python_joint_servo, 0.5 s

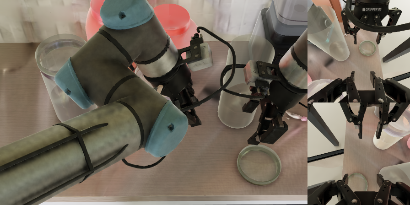R joints 85 -86 108 -110 -72 85, 501 -201 138, 0 31 -95, 100 0 0, 76. L joints 44 -69 90 -130 -107 -139, 521 -83 160, 0 -42 -91, -100 0 0, 44. Camera 12 0 861, 61 0 -79, -1 -100 -1
right.servo_j([1.487, -1.504, 1.879, -1.915, -1.251, 1.488])
right.gripper.move(0.076)
left.servo_j([0.766, -1.207, 1.576, -2.264, -1.862, -2.423])
left.gripper.move(0.044)

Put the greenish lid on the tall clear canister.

right.servo_j([1.407, -1.506, 1.944, -1.946, -1.231, 1.401])
left.servo_j([0.716, -1.159, 1.591, -2.326, -1.836, -2.468])
left.gripper.move(0.055)
